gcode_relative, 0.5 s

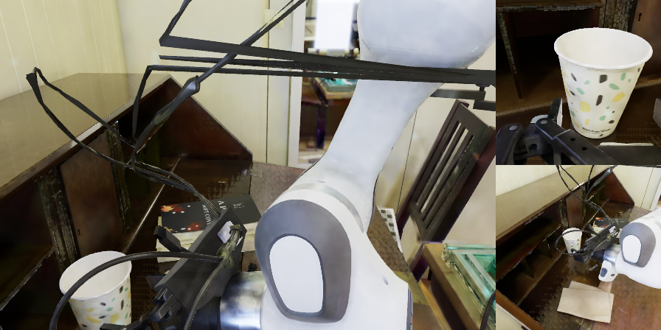R 631 51 64, 91 -28 -30, -29 -96 2, 88. Camera 443 396 428, 7 -91 -41, -100 -8 0

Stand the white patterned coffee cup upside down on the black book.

G91 G1 X24.1 Y-6.4 Z-8.1
